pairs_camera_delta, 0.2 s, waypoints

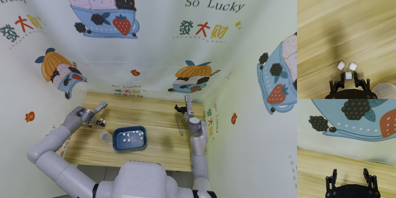R 246 51 1142, -9 -43 90, 99 -10 6, 70. L -374 191 1205, 7 33 94, 88 42 -22, 25. Camera 1181, 0 -46 -89

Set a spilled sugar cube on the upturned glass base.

L: position x=-1 y=+4 z=+5 rotation rx=-0.1 ry=-0.2 rz=+0.0 grip=-1
